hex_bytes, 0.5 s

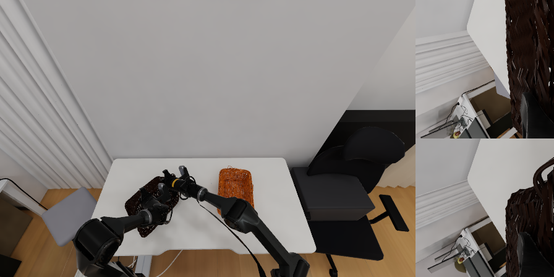R -222 901 535, -66 58 48, 33 80 -50, 12. L -286 857 422, -54 60 59, 33 80 -50, 14. Camera 1105, 1 73 68, 100 -1 0

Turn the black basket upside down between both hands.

8066A08D5B9A75F978FFA80068287DB5174AA10FFF
